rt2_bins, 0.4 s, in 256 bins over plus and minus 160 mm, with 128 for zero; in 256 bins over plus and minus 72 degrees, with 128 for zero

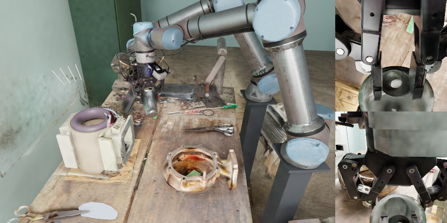R 619 -1 193, -23 89 -39, 97 25 0, 28. L 607 46 169, -4 14 -99, -97 -26 1, 64. Camera 555 996 713, -2 -84 -53, -100 3 0

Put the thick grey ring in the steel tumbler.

0 128 127 128 128 128 128 254 128 128 128 128 128 128 183
